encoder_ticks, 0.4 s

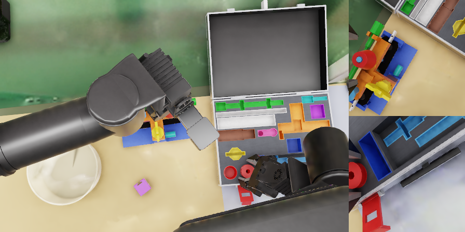R joints -4 -52 57 -134 110 -66 44, 136 -135 59, 15 20 -97, -77 63 1, 45. L joints -60 33 -89 -115 -30 18 -85, 327 32 180, -1 -1 -100, -43 90 0, 52. Camera 190 50 904, 15 -3 -99, -22 -98 0
2005,1452,2696,523,3301,1295,2549,45,1369,2428,1033,736,1706,2248,1076,52

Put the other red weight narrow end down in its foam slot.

1999,1438,2620,447,3082,1236,2710,46,1369,2428,1033,736,1706,2248,1076,52
